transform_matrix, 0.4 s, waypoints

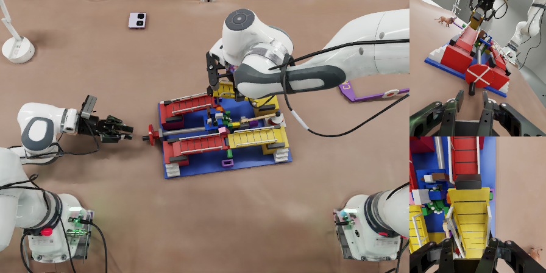R 406 -90 157, 2 -8 -100, 99 12 1, 53. L 282 302 61, -8 -93 -35, -85 -12 52, 38. Camera -94 15 1027, 35 1 -94, 1 -100 -1
right matrix: -0.124 0.992 0.017 0.406 0.989 0.125 -0.083 -0.090 -0.084 0.006 -0.996 0.157; gripper: 0.053
left matrix: 0.524 -0.848 -0.078 0.282 -0.334 -0.121 -0.935 0.302 0.784 0.515 -0.347 0.061; gripper: 0.038

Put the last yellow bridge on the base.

right matrix: -0.136 0.991 0.012 0.398 0.987 0.136 -0.081 -0.082 -0.082 0.001 -0.997 0.153; gripper: 0.012
left matrix: 0.525 -0.848 -0.073 0.281 -0.331 -0.124 -0.936 0.302 0.784 0.515 -0.345 0.061
